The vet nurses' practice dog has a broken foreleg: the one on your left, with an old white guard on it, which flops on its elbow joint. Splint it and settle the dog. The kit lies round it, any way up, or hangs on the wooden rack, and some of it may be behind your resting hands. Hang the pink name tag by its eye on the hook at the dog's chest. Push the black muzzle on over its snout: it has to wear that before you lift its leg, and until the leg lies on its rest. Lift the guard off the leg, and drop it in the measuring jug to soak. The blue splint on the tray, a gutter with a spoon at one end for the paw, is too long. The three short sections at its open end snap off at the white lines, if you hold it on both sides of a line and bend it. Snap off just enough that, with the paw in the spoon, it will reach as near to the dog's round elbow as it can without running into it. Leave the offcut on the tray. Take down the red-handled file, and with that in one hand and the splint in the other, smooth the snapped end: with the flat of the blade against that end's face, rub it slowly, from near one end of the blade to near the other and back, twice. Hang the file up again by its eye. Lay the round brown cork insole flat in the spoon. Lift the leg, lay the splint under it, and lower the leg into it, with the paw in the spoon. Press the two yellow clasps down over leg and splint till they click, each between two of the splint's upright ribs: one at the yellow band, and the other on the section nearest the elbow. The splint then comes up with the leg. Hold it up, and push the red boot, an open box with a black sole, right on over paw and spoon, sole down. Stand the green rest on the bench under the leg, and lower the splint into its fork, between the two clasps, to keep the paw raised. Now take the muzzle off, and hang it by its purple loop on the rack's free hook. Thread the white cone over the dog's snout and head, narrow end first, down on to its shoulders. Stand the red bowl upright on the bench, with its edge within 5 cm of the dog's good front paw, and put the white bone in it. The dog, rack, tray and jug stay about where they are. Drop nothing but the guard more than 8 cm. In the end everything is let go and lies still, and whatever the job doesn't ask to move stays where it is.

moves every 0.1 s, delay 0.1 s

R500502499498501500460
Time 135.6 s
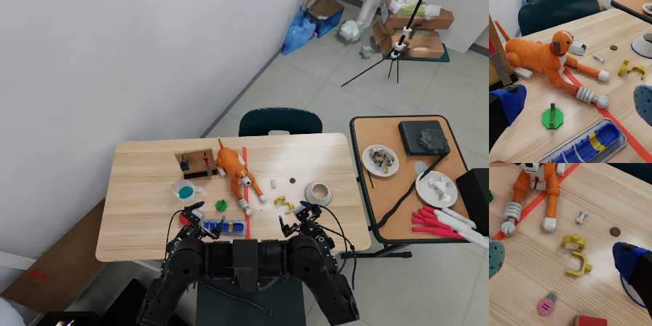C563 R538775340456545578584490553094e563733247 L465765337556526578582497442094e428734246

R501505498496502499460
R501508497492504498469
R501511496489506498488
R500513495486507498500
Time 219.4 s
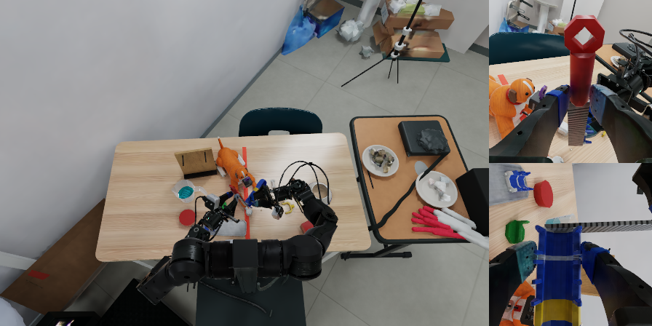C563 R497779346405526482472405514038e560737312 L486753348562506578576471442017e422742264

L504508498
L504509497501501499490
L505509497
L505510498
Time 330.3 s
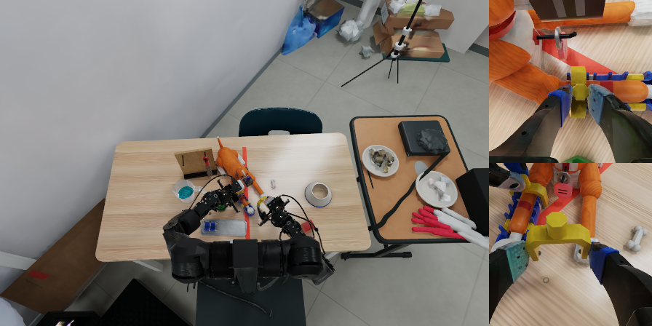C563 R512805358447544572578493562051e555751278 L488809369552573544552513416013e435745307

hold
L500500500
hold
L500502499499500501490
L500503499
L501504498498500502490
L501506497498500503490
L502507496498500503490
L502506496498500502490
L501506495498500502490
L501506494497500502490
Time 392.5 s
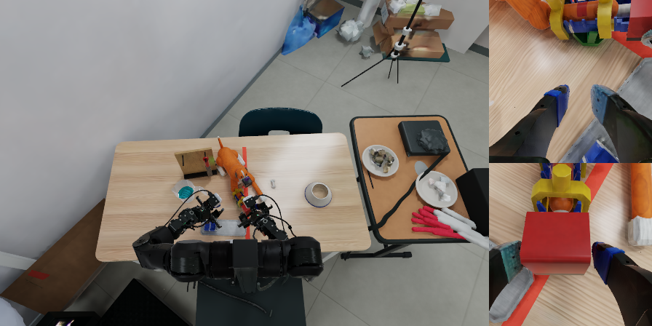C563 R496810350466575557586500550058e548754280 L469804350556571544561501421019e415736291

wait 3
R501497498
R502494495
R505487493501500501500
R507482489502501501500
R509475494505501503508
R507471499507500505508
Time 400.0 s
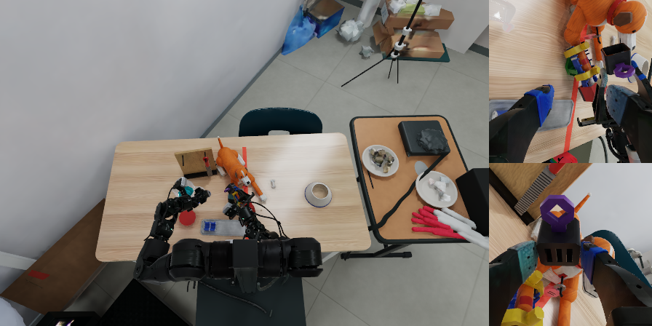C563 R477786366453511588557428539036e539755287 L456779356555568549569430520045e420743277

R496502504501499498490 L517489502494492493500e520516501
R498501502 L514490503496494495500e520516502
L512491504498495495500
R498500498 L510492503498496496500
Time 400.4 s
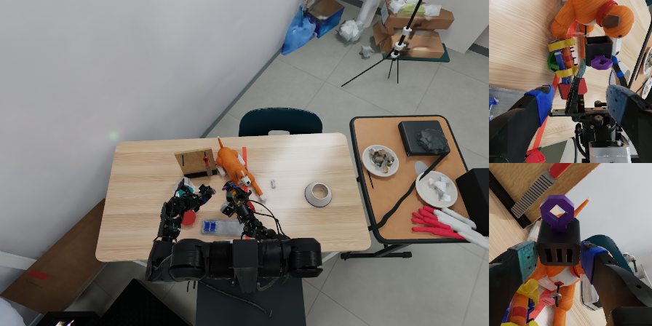C563 R477786367454511588556427539036e537755289 L461776356556567549560427532045e426748277

R499500498 L508494502498496497500
R499500498 L508494502499497497500e518511503
R499501498 L509495502498497497500e522513503
L510493503498497496500
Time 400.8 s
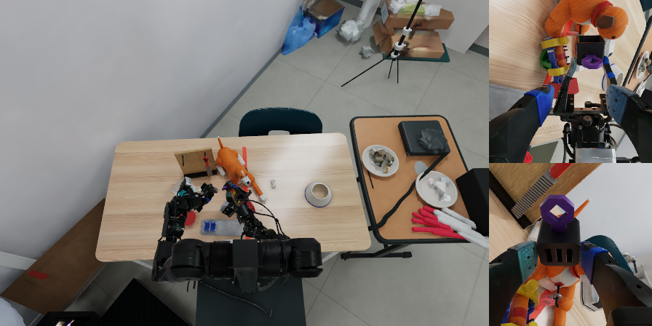C563 R477786367453511588556426539036e537755289 L464775356555568549556427538045e430750278

L507494503499498498500
L504496501
L503498501e509504501
L502498501e509504501
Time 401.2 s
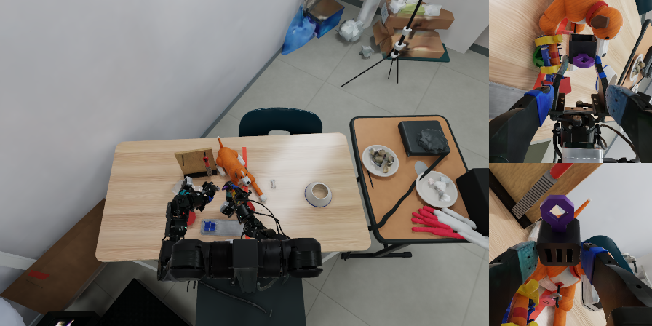C563 R477786367453511588555426539036e537755289 L465774356555568549555427540045e433752278

L502498502
L501498502
hold
hold
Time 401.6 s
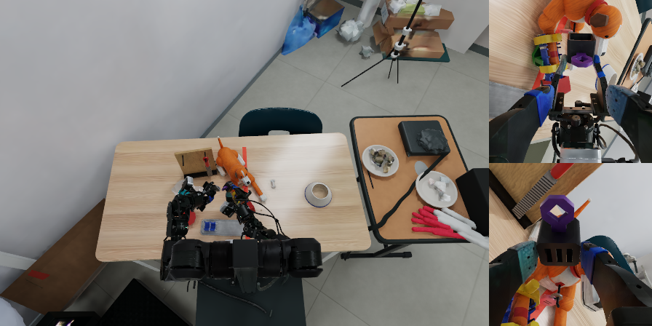C563 R477786367453511588556427539036e537755289 L465774357556567549554426540046e434752279

hold
hold
hold
hold
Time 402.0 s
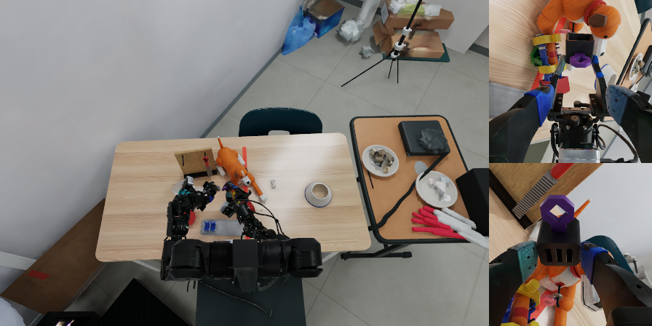C563 R477786367453511588556427539036e537755289 L466773357556567549554426540046e435753279

L501502502
L503504504
L507508507501501500500
L511512509e518507509
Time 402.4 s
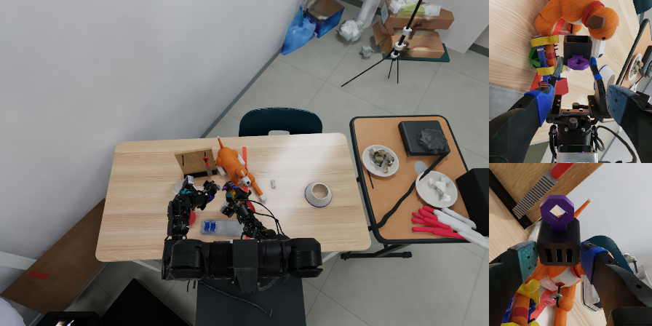C563 R477786367453511588556427539036e537755289 L466774358556566549554425539046e436753280

L508509506e517506507
L509506505499501498493
L505507507500501500493
L506508507500501500495
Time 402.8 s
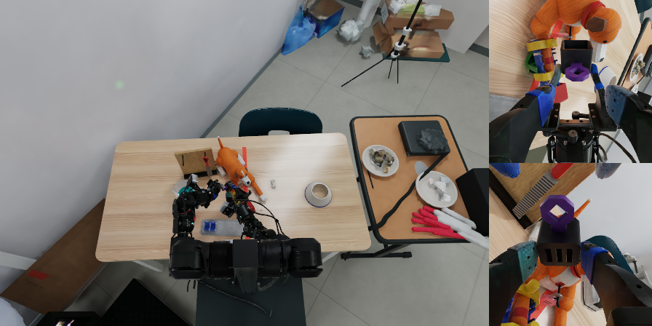C563 R477786367453511588556427539036e537755289 L469777361557566549555425538042e440755282

L507508504
L504505502
L504505502
L504505503e510502503
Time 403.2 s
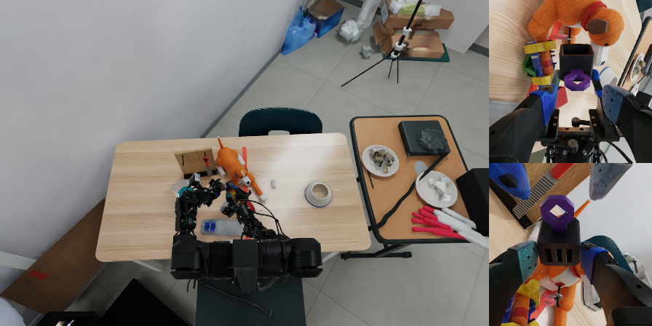C563 R477786367453511588556427539036e537755289 L471779362557566548555425538039e442755284

L505506503e512503504
L504504502
L501503502
L501503502
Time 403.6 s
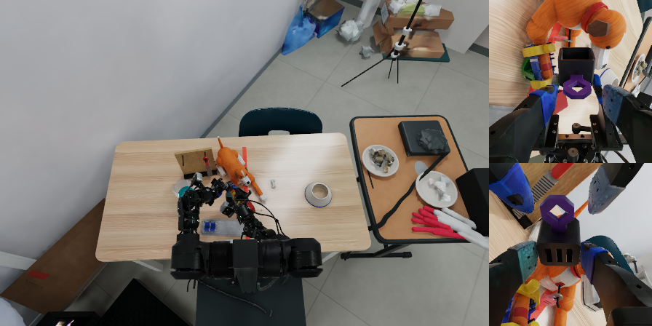C563 R477786367453511588556427539036e537755289 L473781364557566549555425537039e445756285

L501502502500500501461
L501501500500501501461
L501500500500501500475
L501500500500501500478
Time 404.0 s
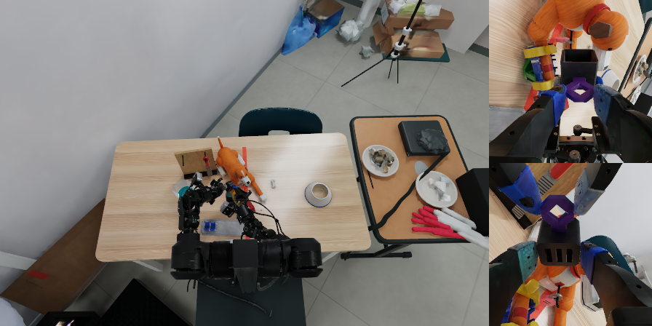C563 R477786367453511588556427539036e537755289 L473781364557567548555426538023e445756285

L501500500500500500478
L501500500500500500478
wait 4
R500501500500500499516
R500501500500500499516
R500500500500500500514
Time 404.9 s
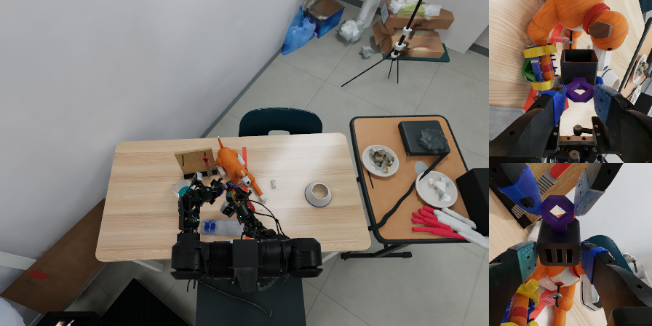C563 R477786367453511588555426539048e537755289 L473781364557567548556426538023e445756285

hold
hold
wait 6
R502500496 L497499500500501502490
R504499493 L493499501500502504490
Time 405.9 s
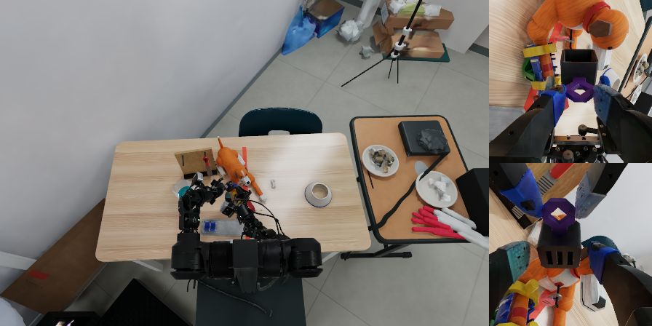C563 R477786367453511588555426539050e537755288 L473781364557567548556426538024e445756286

R510499485 L485497503499503508490
R515498481499501499500 L480496504498504511490
R524500480497503499500 L474494506498505515490
R530499483495504499500 L471493506498507517490
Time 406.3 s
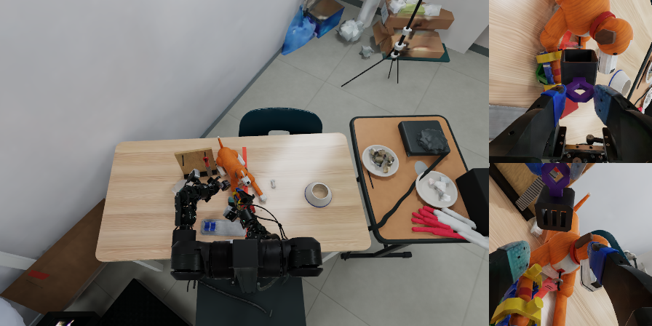C563 R482786360455513588556427540050e542755283 L466779365550575544567435536024e439753289

R521499490496503499500 L481496504499504511490
R523500497495505499482e509497485 L483497503499503510490
R530502502493507499482e509496486 L481498502497504512490
R535504502493508498489 L478495505498504513490
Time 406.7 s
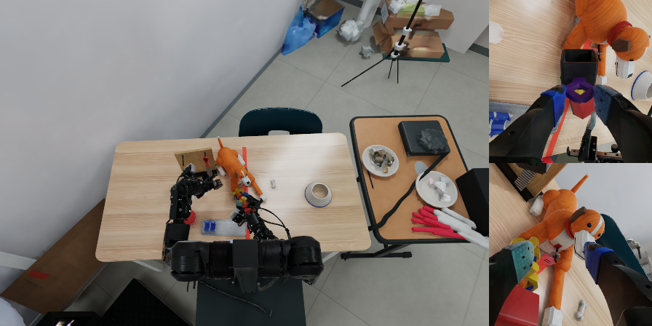C563 R492787358460521589557429542034e549754277 L458778367539583539579448532024e433750294

R536504504493508498500 L479495505499504512490
R535504504492508498500 L479497503498505512490
R538505506491508497500 L477496503498505512490e481483510
R538504506491508498500 L477495504498504512490e480481510
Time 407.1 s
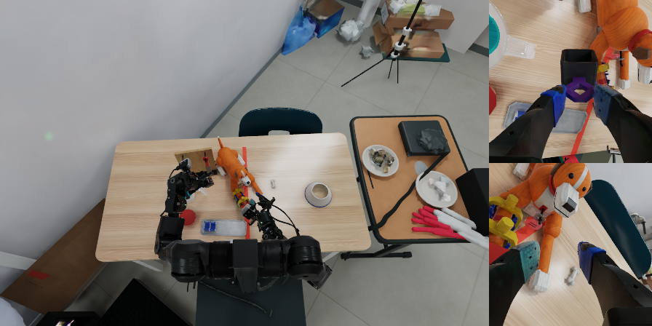C563 R507790359471533590559432544033e554751275 L450776368528590534588462528024e428745299

R538504506491509498500 L476496504498504513490
R538504505492509497500 L478495504498504513490
R537504505492508497500 L478495503498505513490
R538505505491508498500 L477495504498505512490
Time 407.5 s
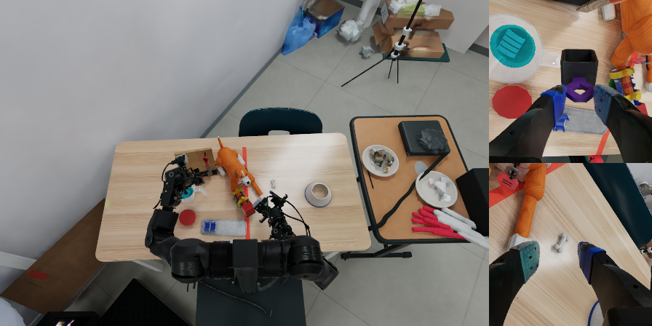C563 R521792362483545588562436545033e559749274 L442773370515594531595478523024e422739302

R538504505491508498500 L477496504498504512490e487481508
R538503506492509497500 L480496506498503511490e488481509
R538503507492509497500 L481496507499502510490
R538502508492508497500 L483497508499503509490
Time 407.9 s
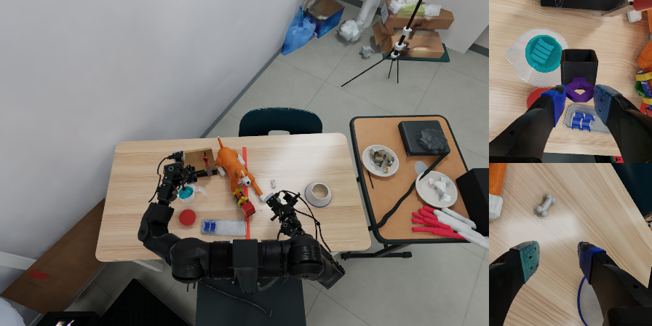C563 R536795363495558582566441546033e563747275 L435772372503596528598491518024e420733306

R540502509492508497500 L485499509499502507490
R540503508492509497500e503498507 L489499512499501504490e499488511
R540504507492509497500e502499508 L493499513499501503490e499487512
R540504507492509497500 L494499512
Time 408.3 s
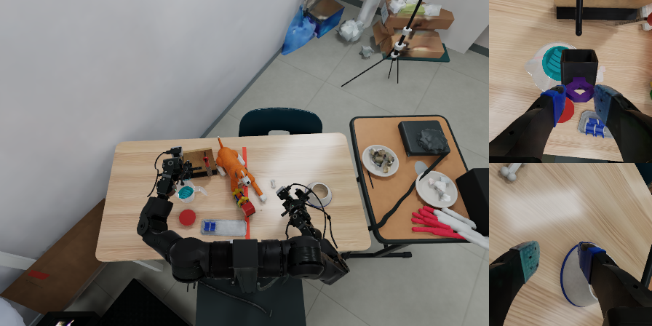C563 R550797365505567574569444545033e565746278 L431771376498596526599498515024e420730309

R540504507491509497500 L494500511
R541503508491509497500 L498501510
R540503508492509497500 L499501508
R540503507492509497500 L498500506
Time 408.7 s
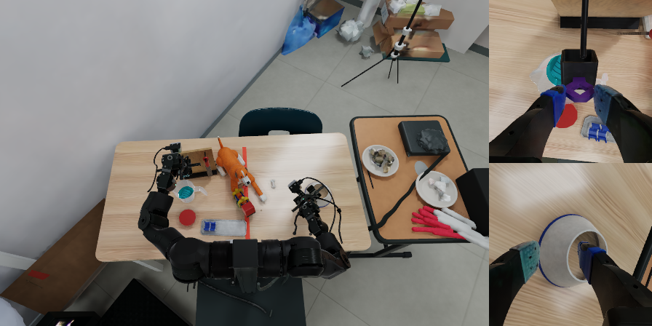C563 R565800367516576564573447544033e566745283 L430771379497596526599499516024e421727312

R536503506492508497500 L499501505e497491504
R526501505495506498500 L499501503e496490503
R521501504496505498500 L496500501
R519501503496504499500 L495499500
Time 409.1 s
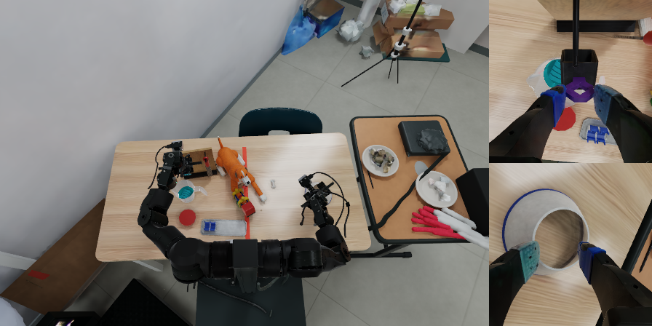C563 R575801369523580556575449543033e567744288 L431771381497596526599499514024e421726314

R518500503496504499500 L498500500
R515500503497504499500
R513500503498503499500 L498500500
R510500502498502499500 Le496493500
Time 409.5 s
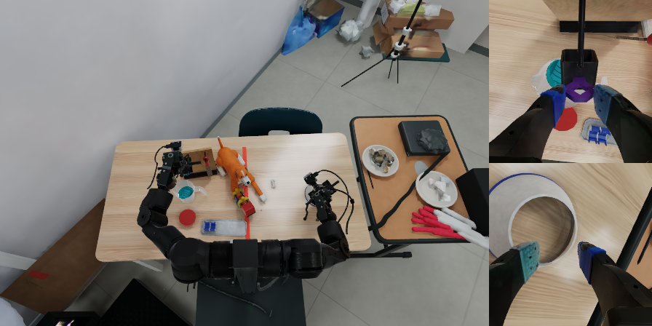C563 R582802370527582550576450542033e567743291 L430771381496596526599500515024e420725314

R509500502498502499500 Le495492500
R508499503 L497500500
R509499503498502500500
R508500502498502500500
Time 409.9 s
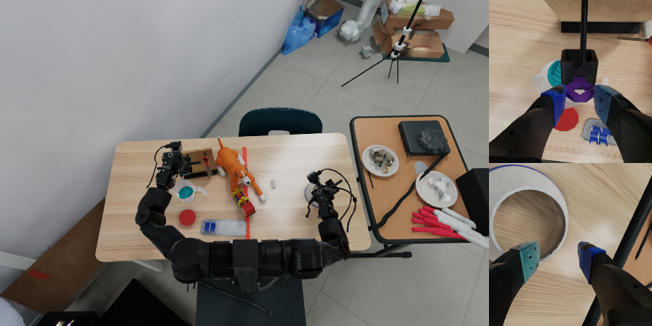C563 R585802370528583547577451541033e567743293 L430771381496596527599500515024e419724314

R505499502
hold
hold
hold
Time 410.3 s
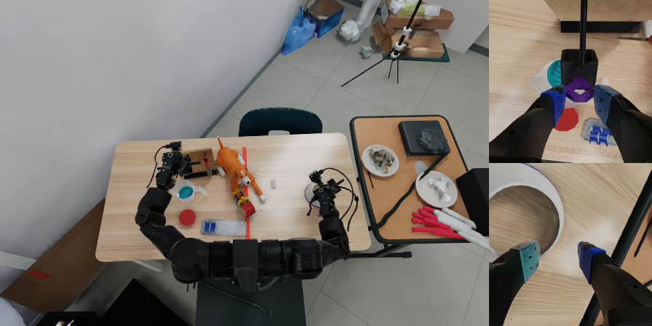C563 R586802370529584547577451540033e567742294 L430771381496596526599500515024e419723314

hold
L500499501
L500500502
L501500504
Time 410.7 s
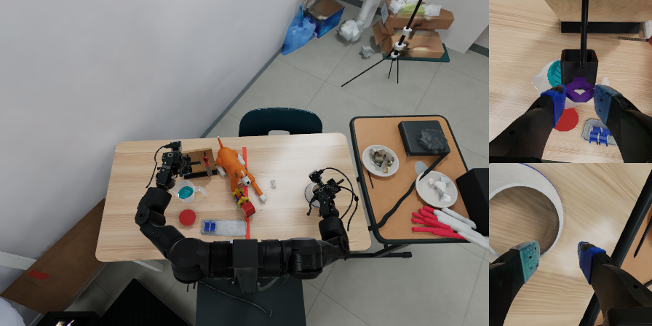C563 R586802370529584546577451540033e567742294 L429771381496596527599500516024e419723314

L501501505
L503501507
L502501508
L501500509
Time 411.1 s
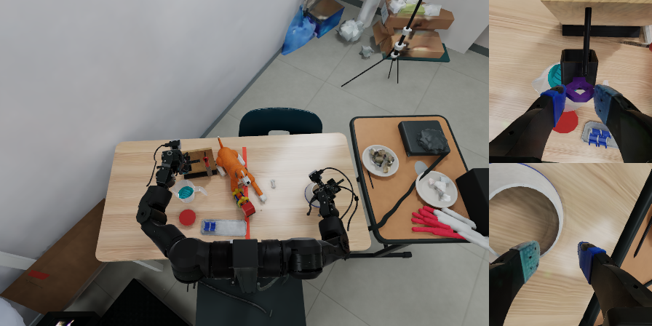C563 R586802370529584546577451540033e567742294 L429771383496596526599499516024e421722316

L500500509e504493508
L501501505e501493505
L501501505
L500501507
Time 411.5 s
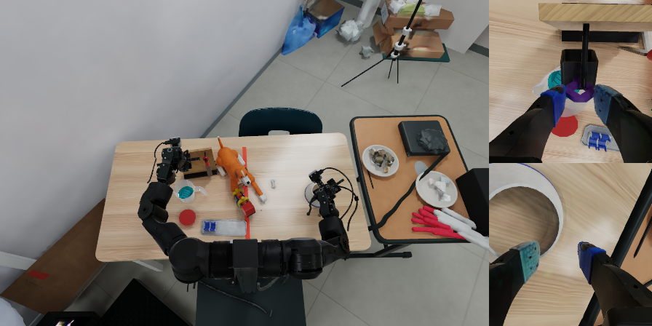C563 R586802370529584546577451540033e567742294 L428771385496596526599500516024e422721318

L501500507
L501500506
L500500505
L500500505
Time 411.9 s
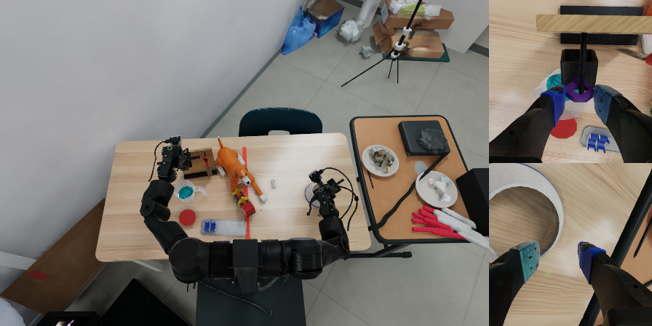C563 R586802370529584546577451540033e567742294 L429772387497597526599499516024e423720319

L500500503
hold
hold
hold
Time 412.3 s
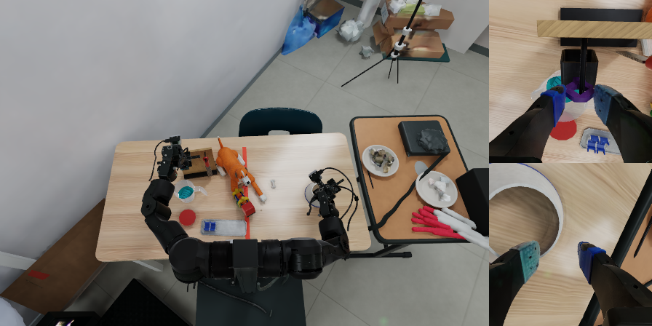C563 R586802370529584546577451540033e567742294 L428772387496596526599499516024e424720320

L500500502
L500500503
L500500504
L500500505
L500501506
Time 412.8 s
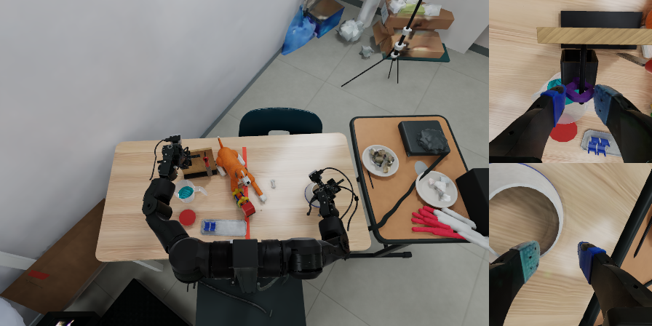C563 R586802370529584546577451540033e567742294 L428772389496596526599500516024e425720321

L499501506
L500502505
L500502503
L500502502500500500516
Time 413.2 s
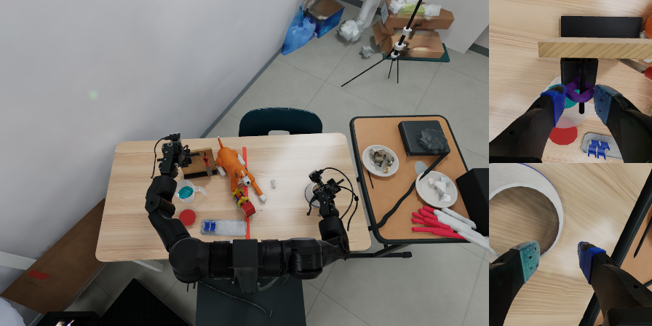C563 R586802370529584546577451540033e567742294 L428772391496596526599500516024e427719323

L500501502500500500516
L501501501500500500514
L502501500
L502501500
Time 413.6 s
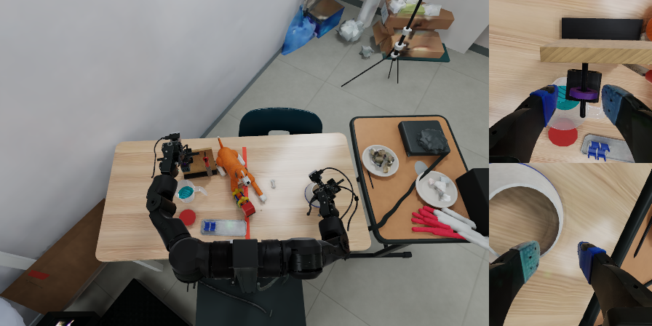C563 R586802370529584546577451540033e567742294 L427772391496596527599500516038e428719323

L502501499
hold
hold
hold
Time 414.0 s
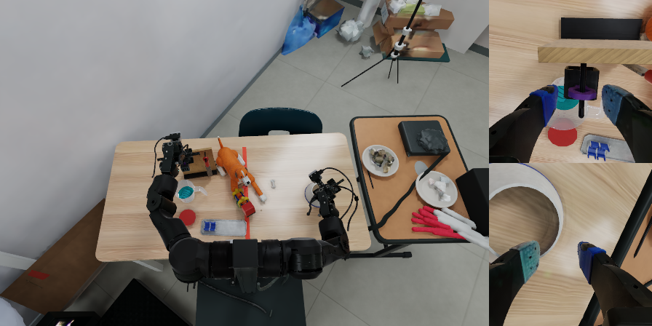C563 R586802370529584546577451540033e567742294 L428773391496596526599500516038e428719323

hold
hold
hold
hold
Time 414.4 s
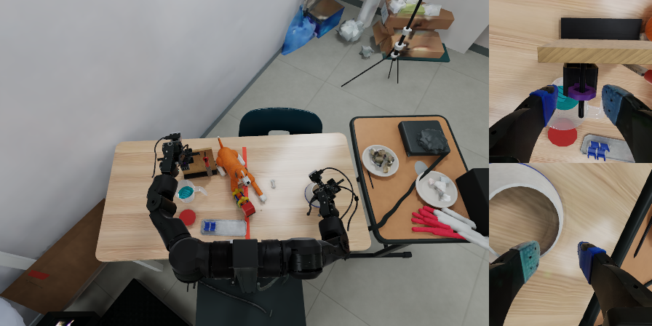C563 R586802370529584546577451540033e567742294 L428773391496596527599500516038e428719323

hold
hold
hold
hold
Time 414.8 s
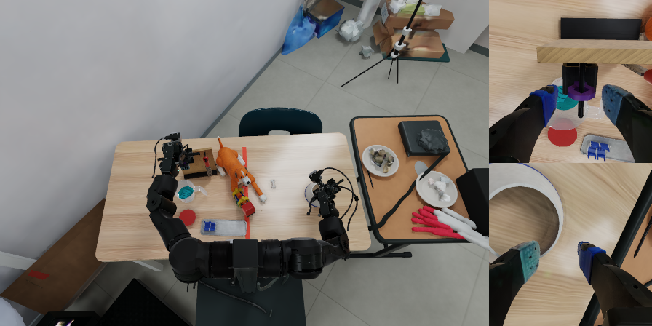C563 R586802370529584546577451540033e567742294 L428772391496596527599500516038e428719323

hold
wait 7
R501502502 L500497499
R502505503 L500494498
R503510506500501500500 L500487497
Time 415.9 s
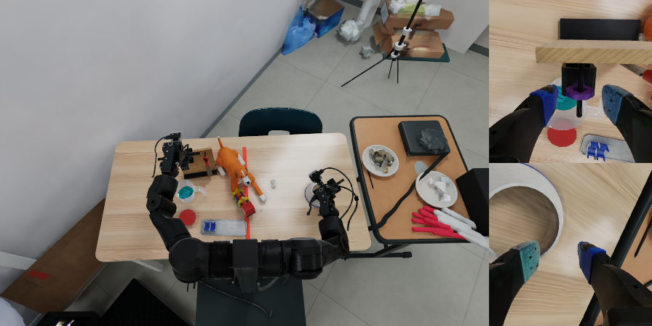C563 R587803371529584546578451540033e566742296 L428772391496596527599500515038e427719323

R505514508 L500483495
R503510506 L500487498
R504508504500501499483 L500489499
R504508505501501499483 L500489497
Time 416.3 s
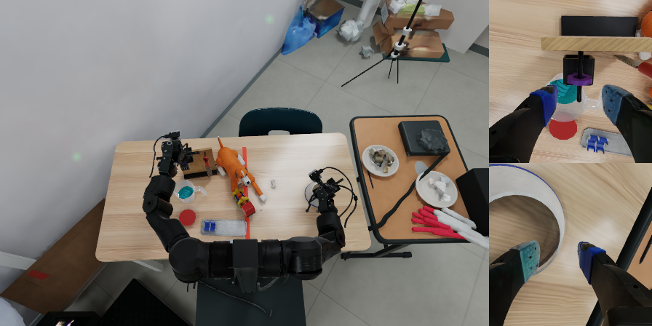C563 R588807373529584545578451540026e564742300 L429768390496596526599500515038e425718322

R504509505501501500490 L499488498
R504508504 L499489499
R503504502 L499493500
R502503503 L499494500
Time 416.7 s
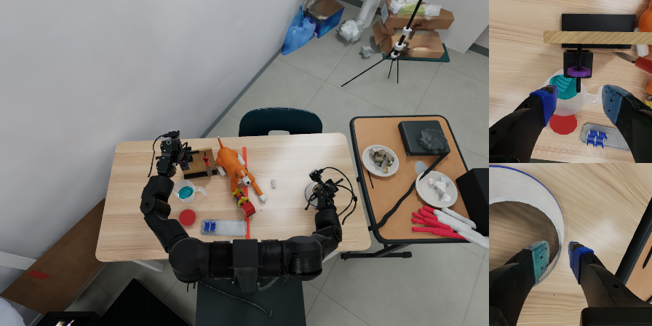C563 R588810375529584545578452539017e562742304 L429764389496596526599500515038e424717321

R503504504 L499494499
R503506504 L499493499e494492498
R503504502 L499494500e495492498
R503502501 L497496500
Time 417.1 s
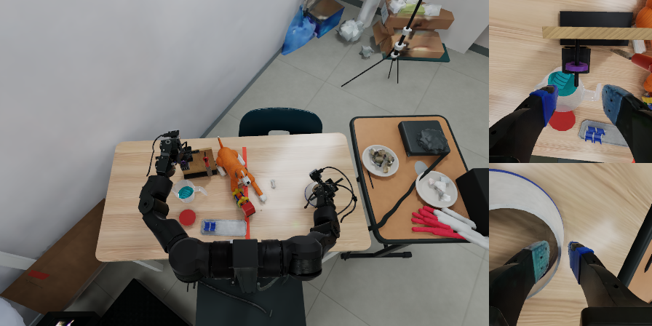C563 R589812376529584545578452539017e560741307 L429763388496597526599500515038e423716321

R503501502 L498498501
R501501502501501499483 L499499501
R500500501500501499483
R500500500500500500494
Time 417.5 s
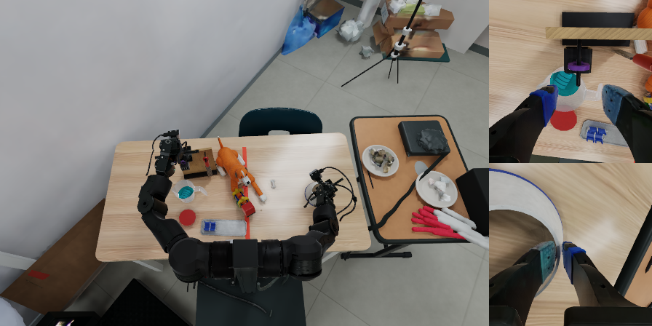C563 R590812376530584546578451539004e559741308 L429762388496597526599500515038e423715321

R501500500
hold
hold
hold
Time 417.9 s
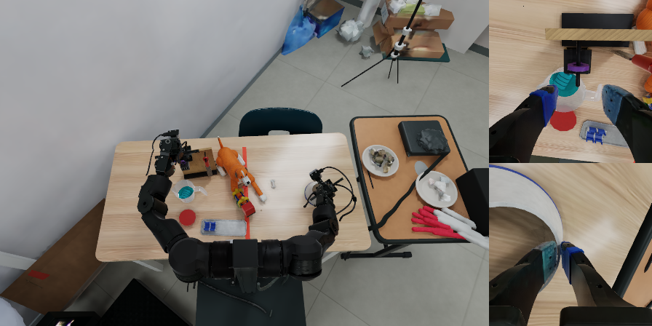C563 R590812376530584546578451539003e559741308 L429762388496596526599500515038e423715321

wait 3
R500497500 L503501498502502500486
R500494500 L506502497504503499486
R499486500 L512504493507504499491
R497482498499499500498 L516506490510506499500
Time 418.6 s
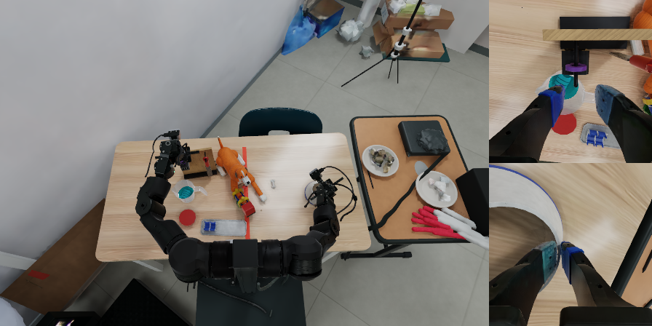C563 R589811376530584545578451539003e560741307 L430762388496595531599499513026e420716318

R487477497498497502498 L523507487513509498500
R479475494496495504498 L527508484515510498500
R470477492495492505498 L526507485514510498500
R468480491494492505498 L523506486512509498500
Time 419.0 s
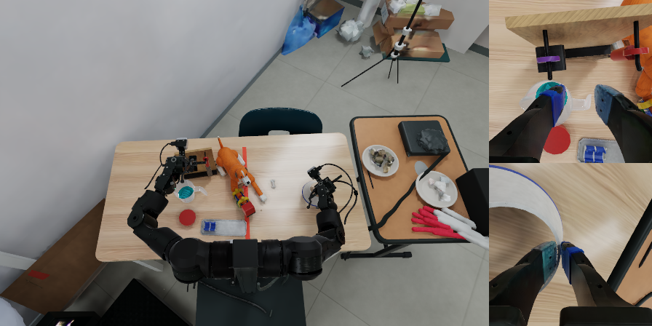C563 R582802373523588541578458547003e564742300 L439765383504586550600496500025e414721308

R469485491494492506498 L518504489511506498500e496515481
R469485491494492506498 L518505488510506498500e497515482
R470485489493492505498 L518505489510506498500
R467485489493492506498 L517505489510507499500
